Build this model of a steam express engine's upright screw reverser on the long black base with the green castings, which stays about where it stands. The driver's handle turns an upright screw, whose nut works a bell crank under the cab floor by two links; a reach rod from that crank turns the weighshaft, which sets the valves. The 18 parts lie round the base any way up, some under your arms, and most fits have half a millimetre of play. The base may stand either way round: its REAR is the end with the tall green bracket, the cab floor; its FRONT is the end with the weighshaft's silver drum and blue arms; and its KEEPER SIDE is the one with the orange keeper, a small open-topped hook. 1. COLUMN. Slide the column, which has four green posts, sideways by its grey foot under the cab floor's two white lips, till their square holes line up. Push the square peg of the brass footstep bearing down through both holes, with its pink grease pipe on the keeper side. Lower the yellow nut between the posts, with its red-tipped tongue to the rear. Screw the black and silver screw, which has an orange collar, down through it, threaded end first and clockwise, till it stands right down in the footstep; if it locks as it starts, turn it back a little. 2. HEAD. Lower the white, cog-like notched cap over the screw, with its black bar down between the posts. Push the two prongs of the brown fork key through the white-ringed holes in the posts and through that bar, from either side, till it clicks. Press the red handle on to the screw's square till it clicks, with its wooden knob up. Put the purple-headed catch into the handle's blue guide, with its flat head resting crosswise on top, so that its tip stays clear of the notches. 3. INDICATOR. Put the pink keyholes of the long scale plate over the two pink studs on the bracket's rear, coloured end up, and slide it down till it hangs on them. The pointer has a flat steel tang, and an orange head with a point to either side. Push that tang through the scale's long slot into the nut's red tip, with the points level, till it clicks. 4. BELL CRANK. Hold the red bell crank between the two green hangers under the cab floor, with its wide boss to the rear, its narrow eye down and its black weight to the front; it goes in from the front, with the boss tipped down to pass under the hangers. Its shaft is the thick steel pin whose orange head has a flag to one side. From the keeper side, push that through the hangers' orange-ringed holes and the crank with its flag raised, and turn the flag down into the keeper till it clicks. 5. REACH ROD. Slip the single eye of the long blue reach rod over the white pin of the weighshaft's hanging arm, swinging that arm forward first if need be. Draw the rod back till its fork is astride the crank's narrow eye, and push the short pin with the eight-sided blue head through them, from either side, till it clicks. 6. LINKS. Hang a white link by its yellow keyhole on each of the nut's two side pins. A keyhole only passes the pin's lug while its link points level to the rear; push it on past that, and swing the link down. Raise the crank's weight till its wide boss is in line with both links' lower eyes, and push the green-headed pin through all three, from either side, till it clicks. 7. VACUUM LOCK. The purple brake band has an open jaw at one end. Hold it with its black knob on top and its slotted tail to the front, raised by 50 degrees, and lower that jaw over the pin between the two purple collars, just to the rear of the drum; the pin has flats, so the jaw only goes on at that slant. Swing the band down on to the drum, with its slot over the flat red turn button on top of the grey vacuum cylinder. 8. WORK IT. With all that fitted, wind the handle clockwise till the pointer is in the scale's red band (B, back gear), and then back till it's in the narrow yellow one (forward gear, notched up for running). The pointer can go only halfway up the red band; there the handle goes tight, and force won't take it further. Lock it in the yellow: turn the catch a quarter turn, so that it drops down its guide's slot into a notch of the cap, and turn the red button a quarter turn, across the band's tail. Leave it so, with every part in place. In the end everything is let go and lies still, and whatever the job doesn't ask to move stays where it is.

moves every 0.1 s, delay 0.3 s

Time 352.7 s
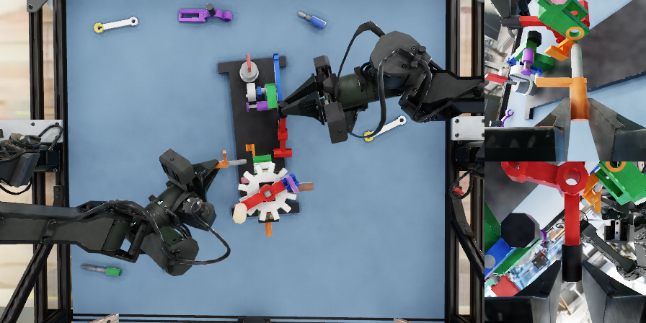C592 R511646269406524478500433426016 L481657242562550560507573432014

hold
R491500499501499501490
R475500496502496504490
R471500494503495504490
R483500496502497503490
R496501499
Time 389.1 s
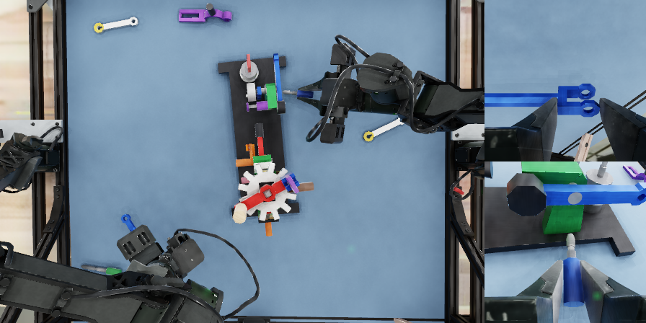C592 R523668277418556513506486599013 L452659186475594474558493419035

hold
hold
hold
R497500493499499501490
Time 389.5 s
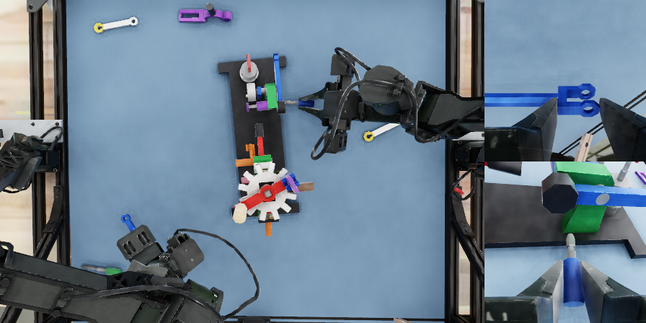C592 R523668274418556512503483599013 L452659186475594474558493419035

R491499475497496502490
R486498452494493503490
R486498436491492504490
R489497432490491504490
R494498440491492503490
R499499460494495501490
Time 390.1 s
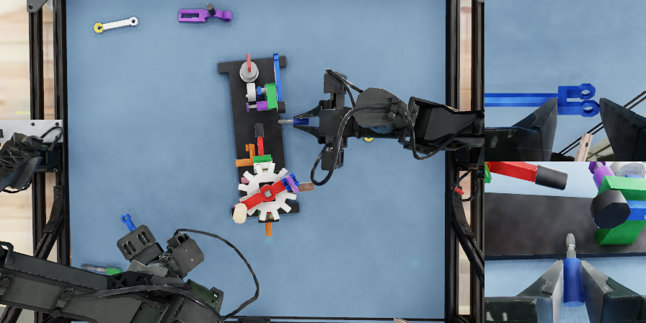C592 R520667261416554504497489599013 L452659186475594474558493419035

R500500483497498500490
R500500497
hold
hold
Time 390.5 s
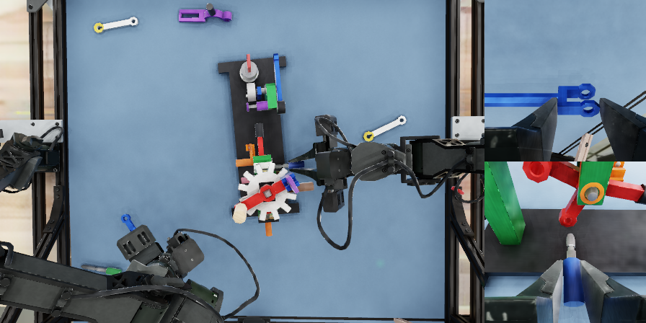C592 R518667241415551491489499599013 L451659186475594474558493419035

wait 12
L502501501500501499490
L508503507500503494490
L516505514501505487490
L524507521503507480490
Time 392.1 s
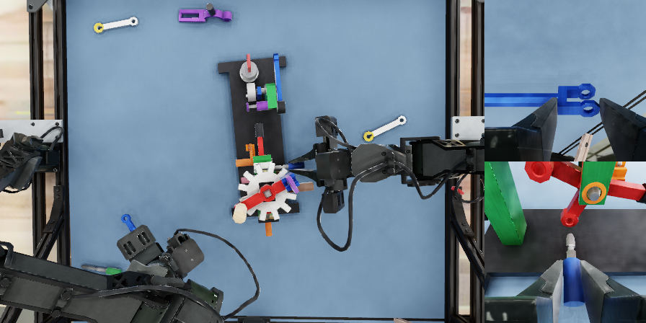C592 R518667241415551491489500599013 L452659186476594474558493419035

L530506528505509475490
L533505534507510472490
L535501538510509471490
L535497542512508470490
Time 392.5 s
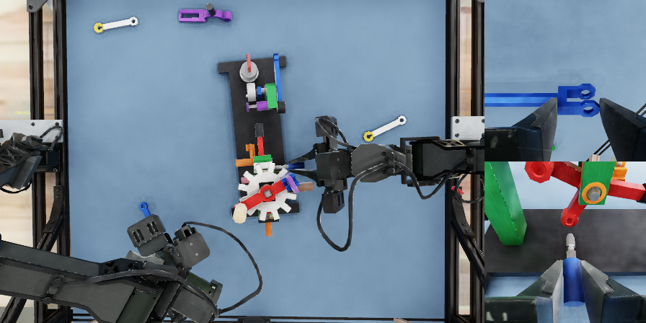C592 R518667241415551491489500599013 L459661192493597478549484414035

L532492545514507471490
L527489546516505473490
L522486545517502476490
L516486541516501479490
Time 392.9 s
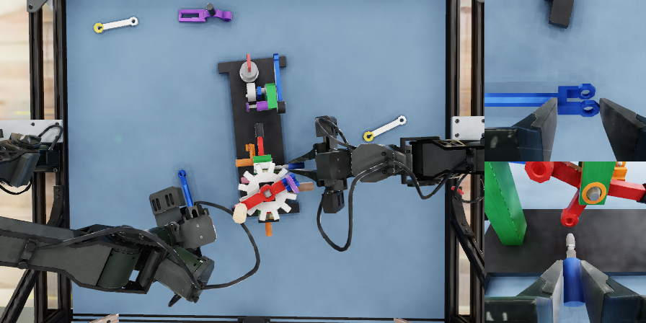C592 R518667241415551491489500599013 L472661207530595490530481406035

L510487535513499483490
L506489527510499488490
L503493516507499493490
L500498507503500498490
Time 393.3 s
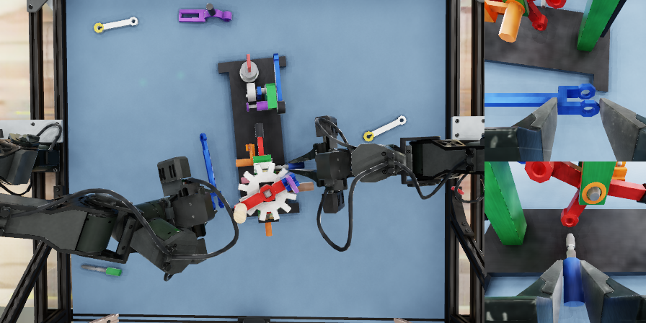C592 R518667241415551491489500599013 L480655225558581509522495403035

hold
hold
hold
hold
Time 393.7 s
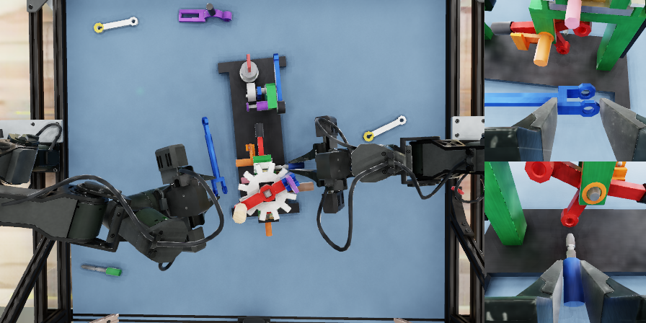C592 R518667241415551491489500599013 L481653230565575515522501402035

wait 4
L501500499
L504502500500500499490
L507505500500501497490
L510509502501501496490
L512512503501502495490
L514513503501503495490
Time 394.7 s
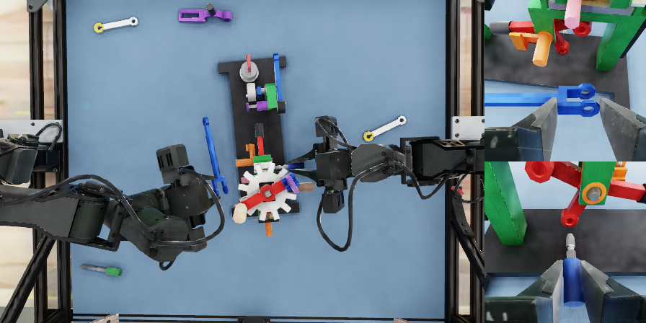C592 R518667241415551491489500599013 L482653230565574515522500402035

L514515506501503494490
L515515506501503493490
L514515507501503492490
L513513508502503491490
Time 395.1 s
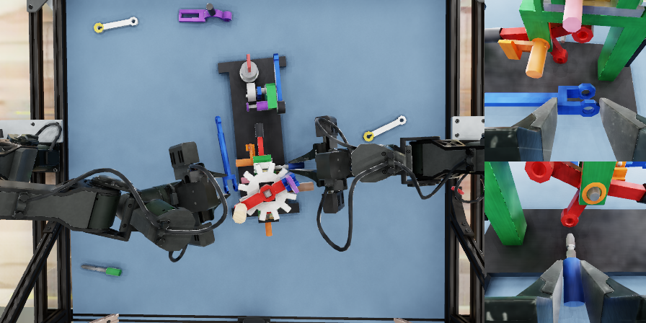C592 R518667241415551491489500599013 L487658231571569514519500402035

L511513510503503491490
L508513510503502491490
L506511510503502491490
L505508511504502491490
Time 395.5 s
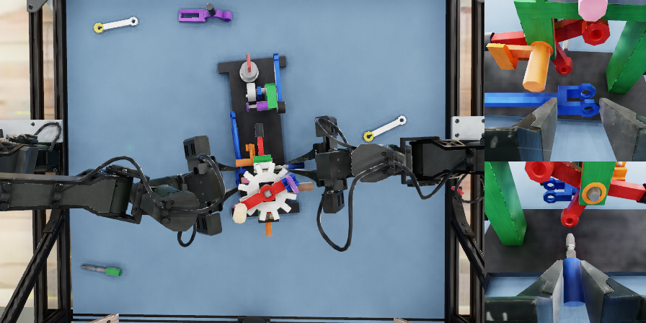C592 R518667241415551491489500599013 L492663235579560512515500401035

L502507511504503492490
L500506511504502492490
L499504511503501492490
L498502509504501493490
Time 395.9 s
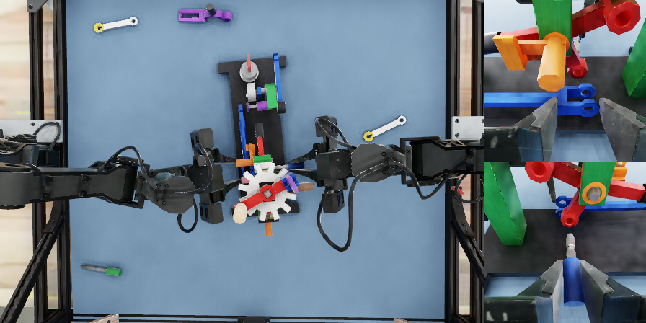C592 R518667241415551491489500599013 L494667239586549512512503401035

L497502507503501494490
L497502506503501496490
L497501505502501497490
L498500503
